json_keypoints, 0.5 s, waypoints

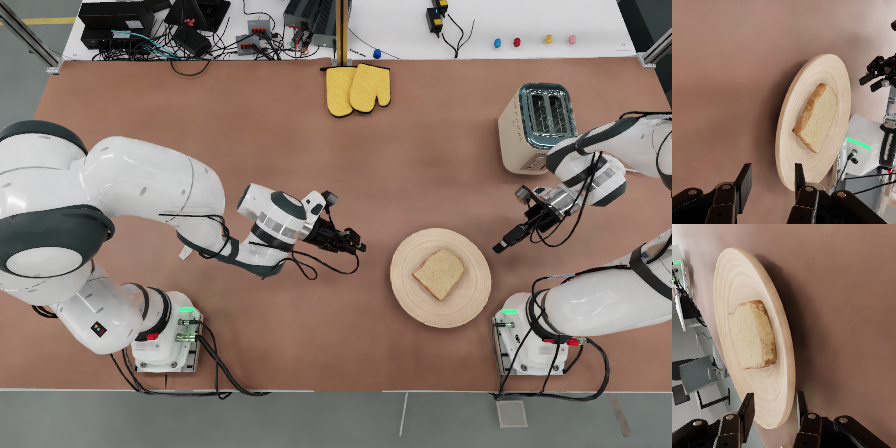R 186 -449 81, -49 68 -54, 20 -52 -83, 40. L 170 -32 130, -17 -77 -61, -1 -62 78, 40. Camera -89 12 1047, 34 2 -94, 1 -100 -2
{"right": {"points": [244.9, -530.3, 146.4, 179.8, -433.0, 106.1, 191.7, -464.6, 56.0]}, "left": {"points": [190.7, 60.9, 203.7, 169.5, -50.1, 153.5, 170.0, -13.0, 106.7]}}

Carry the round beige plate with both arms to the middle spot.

{"right": {"points": [247.2, -535.4, 134.9, 184.3, -435.6, 97.6, 195.9, -465.7, 46.5]}, "left": {"points": [148.0, -5.7, 134.0, 125.8, -121.4, 96.2, 125.5, -89.3, 45.6]}}
